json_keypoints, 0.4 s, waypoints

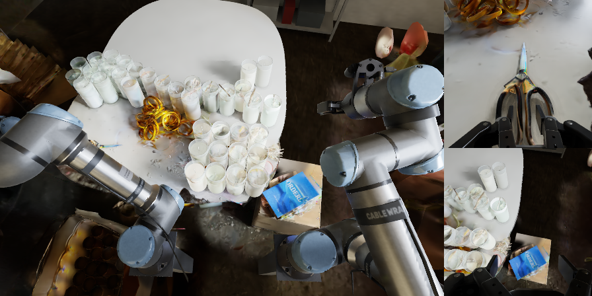R 370 -332 429, 49 1 -87, 0 -100 -1, 88. L 452 696 31, 12 -63 -77, -98 -20 0, 37. Camera -88 -9 1011, 49 3 -87, 3 -100 -2
{"right": {"points": [310.8, -333.7, 533.8, 370.0, -278.6, 430.1, 369.7, -386.2, 428.6]}, "left": {"points": [437.7, 771.6, 123.0, 424.6, 690.6, 31.1, 480.2, 701.6, 30.9]}}

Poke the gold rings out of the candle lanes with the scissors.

{"left": {"points": [437.8, 770.9, 115.9, 424.6, 689.5, 24.1, 480.9, 700.9, 23.9]}}
